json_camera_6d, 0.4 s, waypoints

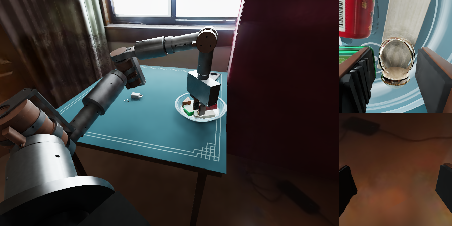R 736 606 521, 49 23 84, 77 35 -54, 72. L 124 -14 676, 1 80 59, 46 53 -72, 33. Base. Head 41 37. Camera 439, -1 -80 -59
{"right": {"position": [0.736, 0.606, 0.521], "rotation": [0.420, -0.908, 0.003, 0.766, 0.353, -0.537], "gripper": 0.072}, "left": {"position": [0.124, -0.014, 0.676], "rotation": [0.889, -0.279, 0.362, 0.457, 0.525, -0.718], "gripper": 0.033}, "base": [0.000, 0.000, 0.000], "head": [0.710, 0.650]}

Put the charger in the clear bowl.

{"right": {"position": [0.736, 0.606, 0.521], "rotation": [0.419, -0.908, 0.002, 0.766, 0.353, -0.537], "gripper": 0.072}, "left": {"position": [0.122, -0.025, 0.671], "rotation": [0.886, -0.281, 0.370, 0.465, 0.524, -0.714], "gripper": 0.033}, "base": [0.000, 0.000, 0.000], "head": [0.707, 0.647]}
